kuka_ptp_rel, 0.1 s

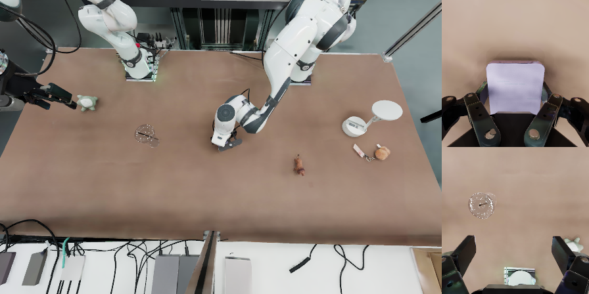R joints 4 -2 -3 -95 2 92 1, 544 -499 441, -4 4 -100, 2 -100 -4, 85. L joints -34 46 -11 -90 5 134 -71, 490 36 10, -4 -2 -100, 40 -92 0, 75. Camera 840 25 933, -32 0 -95, -2 100 1

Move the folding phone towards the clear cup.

L: PTP_REL {A1 0.01, A2 -0.14, A3 0.01, A4 -0.21, A5 -0.01, A6 0.20, A7 -0.04}
L: GRIP(35.0)
